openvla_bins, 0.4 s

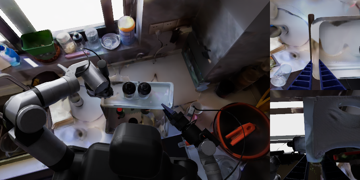R 145 83 966, -63 -72 29, -2 38 92, 27. L -166 38 967, -1 29 96, 100 5 -1, 16. Camera 1215, 2 -37 -93

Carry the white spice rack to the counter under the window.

128 121 109 128 128 128 0 128 121 110 128 128 128 0
